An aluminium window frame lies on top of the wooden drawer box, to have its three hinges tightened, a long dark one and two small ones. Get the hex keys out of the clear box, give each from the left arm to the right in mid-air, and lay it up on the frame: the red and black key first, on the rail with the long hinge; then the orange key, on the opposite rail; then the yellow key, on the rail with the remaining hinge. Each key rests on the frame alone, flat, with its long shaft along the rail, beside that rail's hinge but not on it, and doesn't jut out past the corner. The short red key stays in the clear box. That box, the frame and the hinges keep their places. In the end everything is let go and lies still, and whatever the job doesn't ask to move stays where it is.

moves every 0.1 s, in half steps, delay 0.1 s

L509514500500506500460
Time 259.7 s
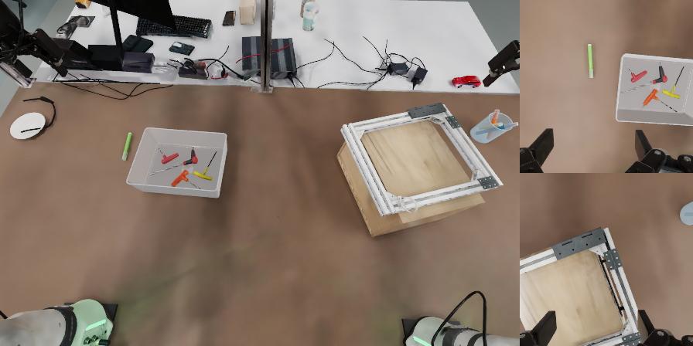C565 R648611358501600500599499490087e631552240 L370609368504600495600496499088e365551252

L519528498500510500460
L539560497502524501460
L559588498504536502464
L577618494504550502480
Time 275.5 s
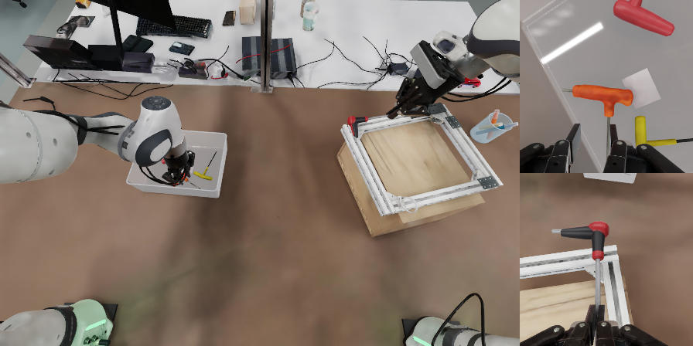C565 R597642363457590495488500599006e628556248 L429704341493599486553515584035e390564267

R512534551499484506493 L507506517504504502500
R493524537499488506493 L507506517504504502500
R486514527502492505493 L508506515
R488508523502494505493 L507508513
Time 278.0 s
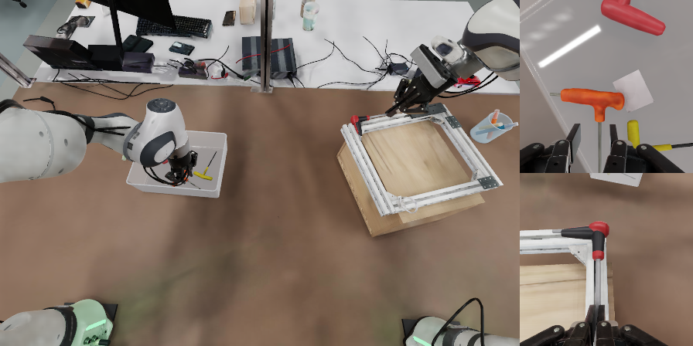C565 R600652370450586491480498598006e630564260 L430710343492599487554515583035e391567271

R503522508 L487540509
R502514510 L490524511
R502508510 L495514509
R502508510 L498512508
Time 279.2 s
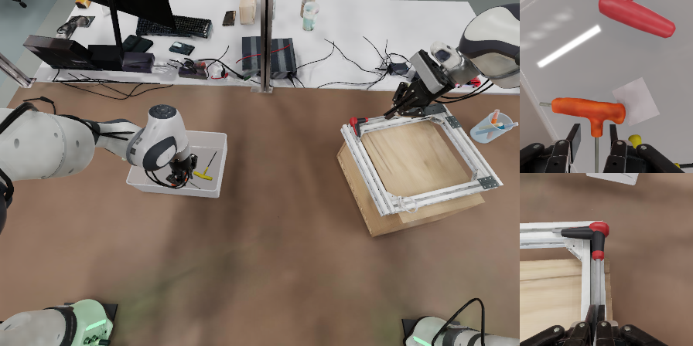C565 R601654371449586493481496598006e630564260 L429714343492599488553515583035e392569273

L497508505
L498508504
L498508504
L498508504
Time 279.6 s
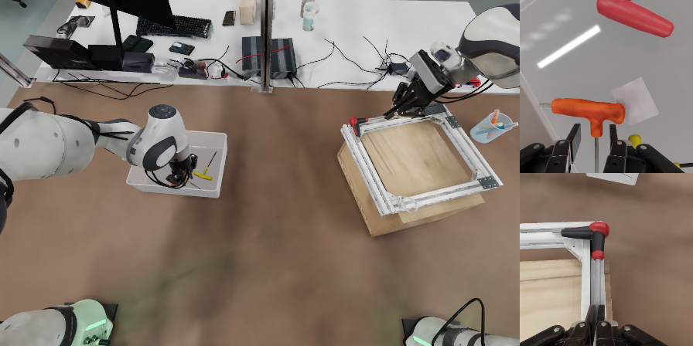C565 R601654371449586493481496598006e630564260 L429714343492599488554515583035e392569273

L498508504
L498508504
R502502501498500499523 L498508504500500500466
R502502501498500499523 L498508504500500500466
R502502501498500499523 L498508504500500500466
R502500501498500499513 L496506496499498502482
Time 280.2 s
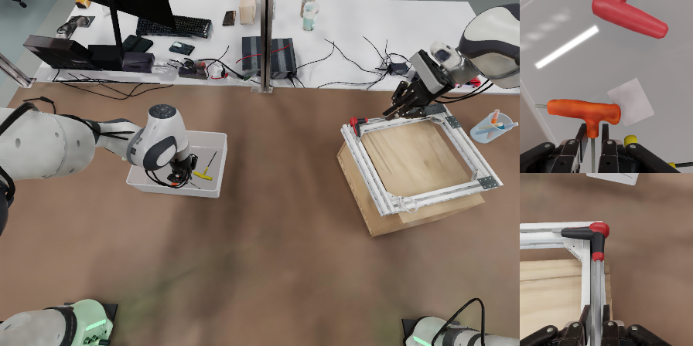C565 R601654371449586493481496598023e630564260 L429714345493599489554514583016e392569273

L495506493499498502487
L495506493499498502487
R502488501 L496494496499498502487
R502474501 L495484497
R491446495 L495452502
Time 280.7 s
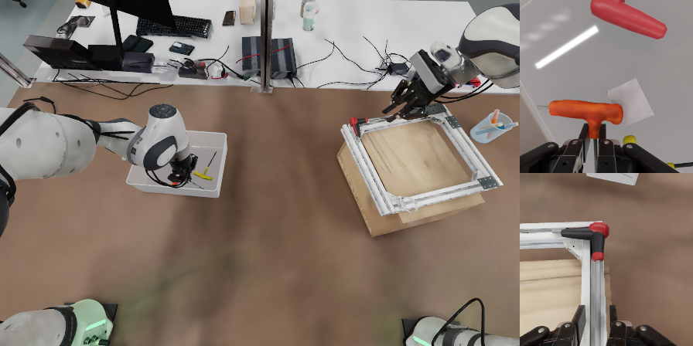C565 R600654371449586493481496598030e630563260 L429714345493599489554513583013e392569273

R482420491499502497500 L496420507
R443412471497506496500 L504370511498490499490
R408412451496508494500 L512328511497484496490
R375432432497510492500 L537302503496474494490
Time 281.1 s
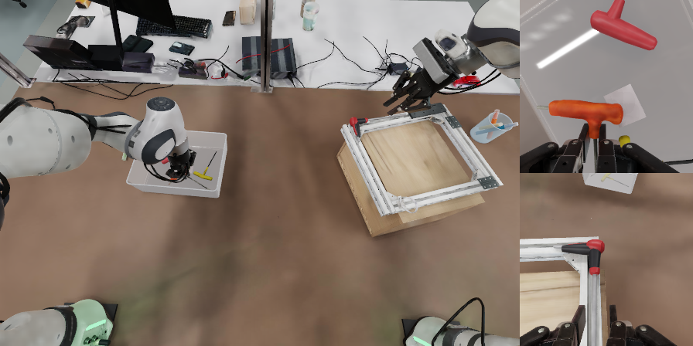C565 R596645372448585494482496598030e629562258 L428708348492599488553514584013e391568272

R361454421496510489500 L558296491497466492490
R359478415498512490500 L590312478496464491490
R365492416499512488500 L615330466496462491490
R371498419499514488500 L641354457494462490490
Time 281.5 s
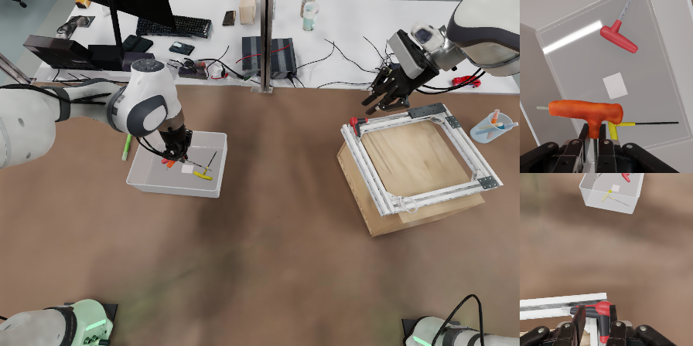C565 R573637364449586494485498599030e624557251 L435682351496599487542513590013e388561265

R374498421499514488500 L654370452494462490490
R375496424501514489500 L661384451494462490490
R374496425501514489500 L664392450494464490490
R375494428503514490500 L667400452493464492490
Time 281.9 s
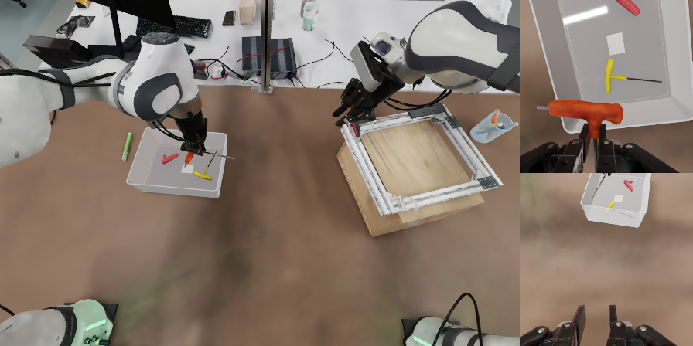C565 R551637353452587495490500599030e619555244 L456665347503599487526512596013e390560261

R375494428502514492500 L669406453493464492490
R389494435502514492500 L659414459493466492490
R405494443502512492500 L650422461493468492490
R434494458502510492500 L615434466495474493490
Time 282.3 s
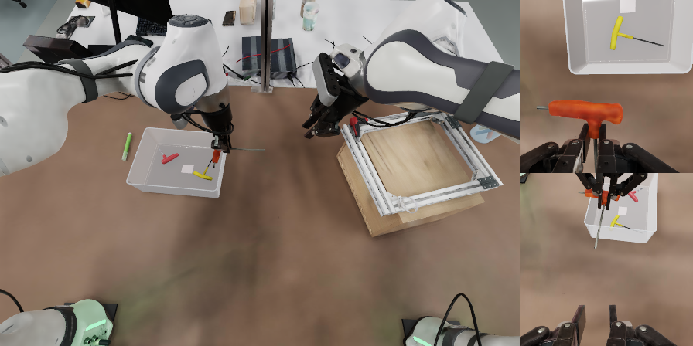C565 R529636343453588497495501600030e615554241 L478654343508599487511512599013e396563261

R456496471503510495500 L589444471494480495490
R482496487503508495500 L556456474494486495490
R498498495503506495500 L535464475493490496490
R507498499504506496500 L523468476493494496490
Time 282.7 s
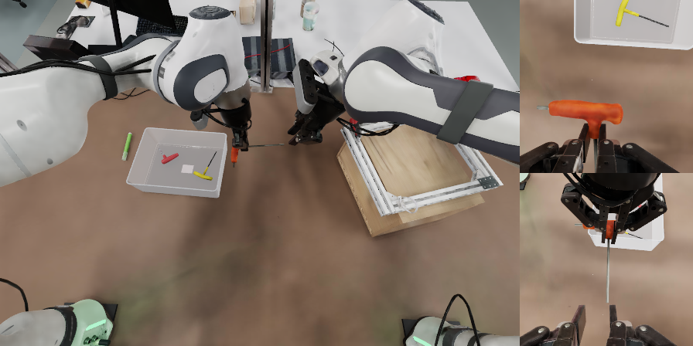C565 R521636339455589497497502600030e613554240 L489650342511599488503511599013e400566263

R507498499504504497500 L518468473493494496490
R507498499504504497500 L518468473493494496490
R505498498502504496500 L516468472493494496490
R506498496 L514472476496496498490
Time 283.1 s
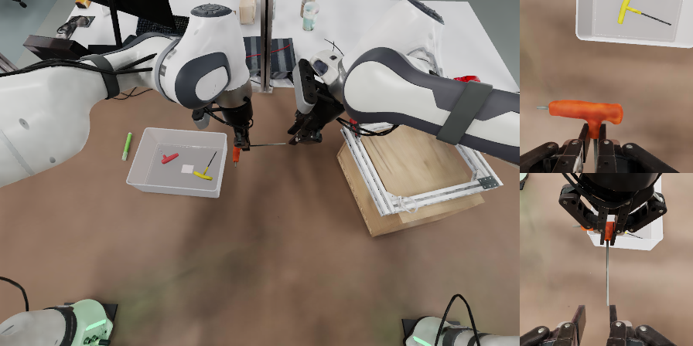C565 R521636339455589498498501600030e613554240 L490649341512598487502513599013e401566263

R504498496 L509480482
R503498495 L505488487
R504498496 L498494490
R504498496 L494498495
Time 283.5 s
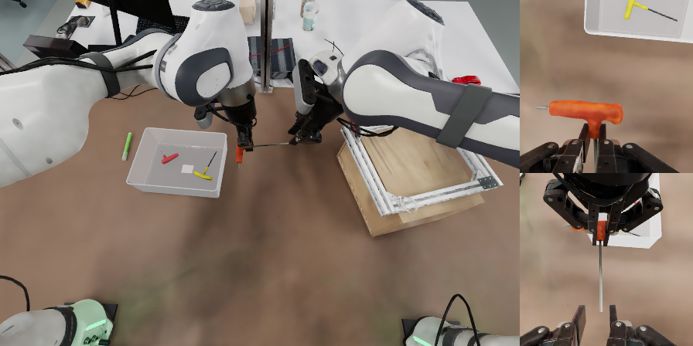C565 R521636339456590499499501600030e613554240 L493646339512598486501514599013e401566263

R504498500 L492500498
R502500501 L492502498
L492502498
L492502498
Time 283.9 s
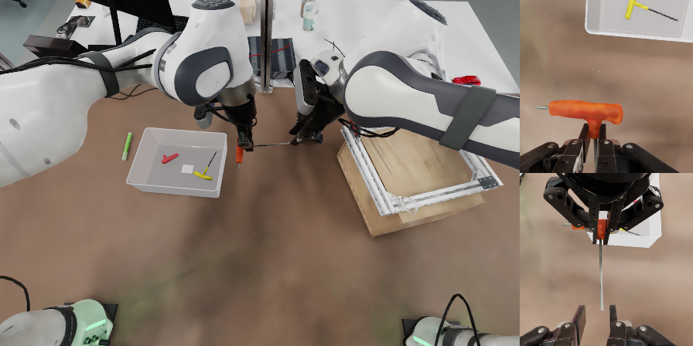C565 R522635339456590499499500600030e613553239 L492646339512598486500514599013e401566262

L494502499
L496502500
hold
L500500504
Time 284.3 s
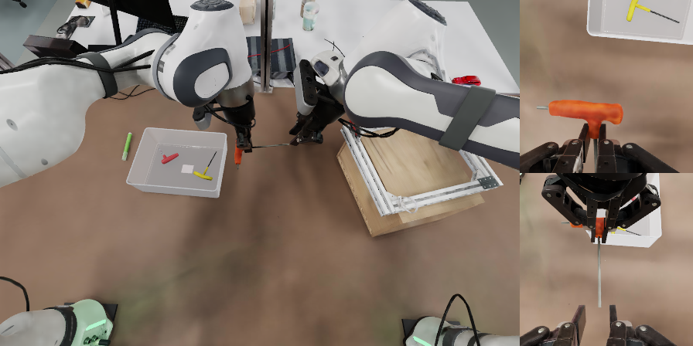C565 R522635339456590499499500600030e613553239 L491646338512598486500515599013e401565262

L502500505
L503500504
L503500504
L503502504
hold
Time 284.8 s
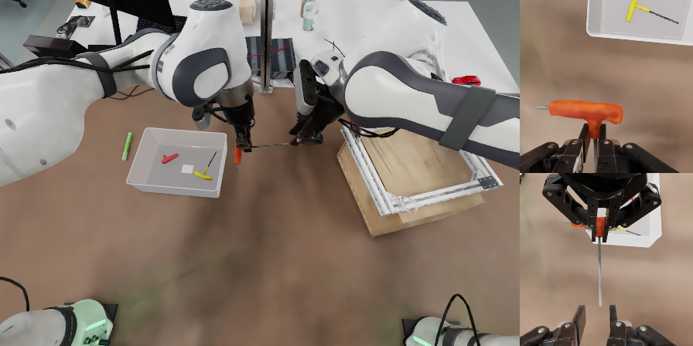C565 R522635339456590499499500600030e613553239 L491646338512598486500514599013e400565262

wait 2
R483508503
R467514503497498501500
R445532503496496500500
R424546509493496501500
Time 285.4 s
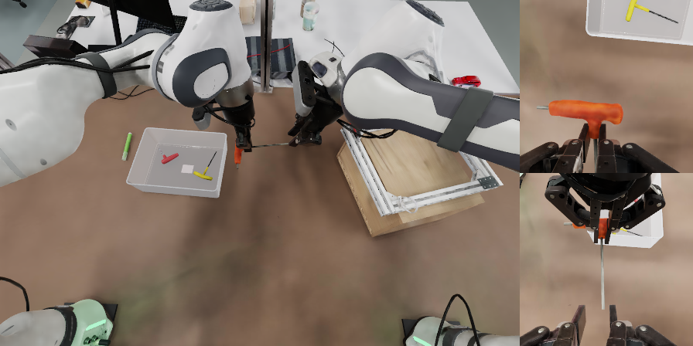C565 R520636337456590498499501600030e612554240 L492646338512598486500514599013e400565262

R430550514495496502500
R444546517
R464530518
R478512516
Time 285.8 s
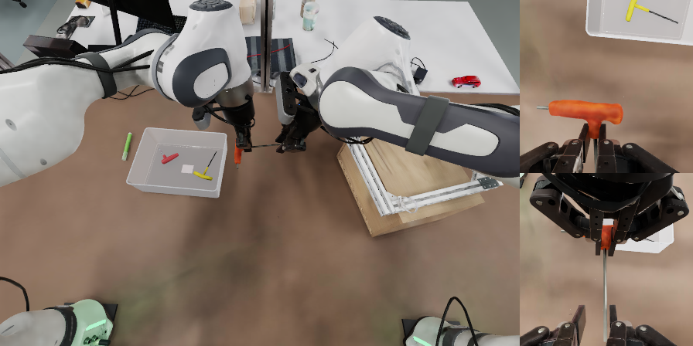C565 R512644337457590495497504600030e609557244 L492646338512598486500514599013e400565262

R487498513
R488494510
R489496508
R489498508
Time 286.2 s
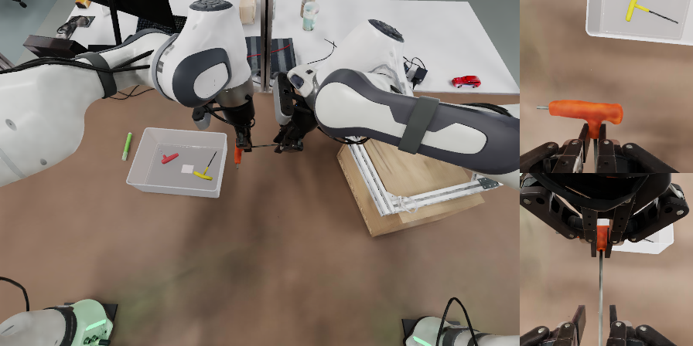C565 R512644338456590496497504600030e608557246 L492646338512598486500514599013e400565262

R490500506
R494500508
R496502507
R500502504
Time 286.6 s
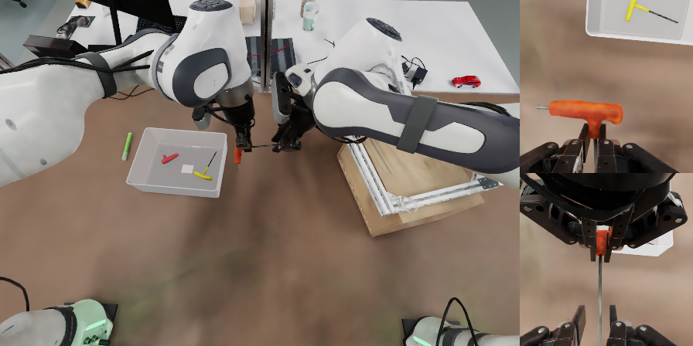C565 R510644339456590496497503600030e608558246 L492646338512598486500514599013e400565262

hold
hold
hold
hold
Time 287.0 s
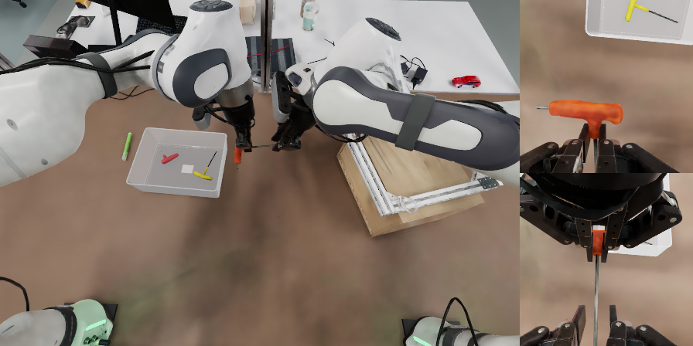C565 R510644339456590495497504600030e608558247 L492646338512598486500514599013e400565262

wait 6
R503498499500500500470
R503500499500500500470
R503498499500500500471
R503498499500500500486
